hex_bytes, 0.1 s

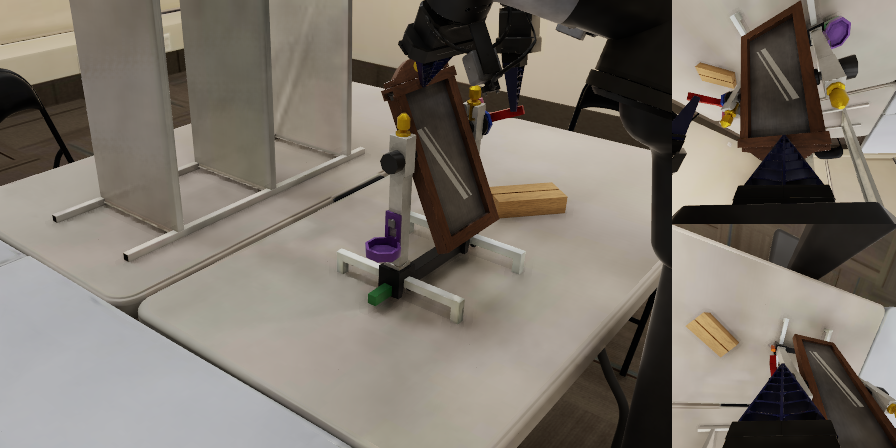R 288 371 1157, 8 97 -24, -41 -19 -89, 0. L 132 310 1080, -15 87 47, -89 9 -45, 0. Camera 640, 0 45 89, 100 0 0

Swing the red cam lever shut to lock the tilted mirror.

8037EB7F77F37EB800FFF800800800800800800FFF
